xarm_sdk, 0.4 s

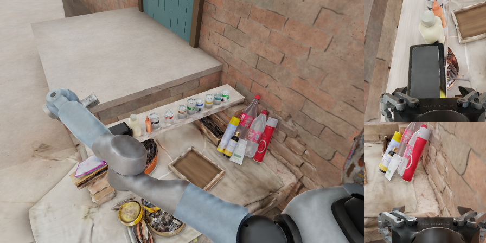R 303 -334 232, 79 21 -58, 26 -97 0, 104. L 553 679 372, 35 -21 -91, -83 -51 -20, 101. Camera -143 393 1099, 72 -7 -69, -8 -100 1
right.set_servo_cartesian([302.6, -334.2, 232.1, 180.0, -54.3, 14.9])
right.set_gripper_position(850)
left.set_servo_cartesian([553.5, 678.8, 371.7, -167.6, -21.1, -62.8])
left.set_gripper_position(828)

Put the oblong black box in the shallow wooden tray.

left.set_servo_cartesian([578.5, 673.9, 341.5, -167.9, -13.0, -62.3])
left.set_gripper_position(838)
